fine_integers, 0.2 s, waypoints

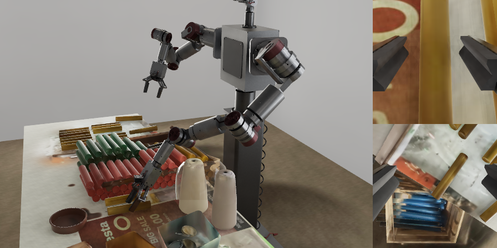R 310 -473 256, 31 2 -95, 63 -76 19, 82. L 620 307 29, 57 -1 -82, -2 -100 0, 54. Camera 894 1739 911, -32 -88 -34, -94 34 0
31032,-47289,25594,28228,10565,4535,8239,61991,30679,2932,29922,-315,9281,5405

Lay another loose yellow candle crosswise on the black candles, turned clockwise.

31036,-47291,25599,28227,10567,4537,8239,61872,30608,2175,29919,-306,9268,2222
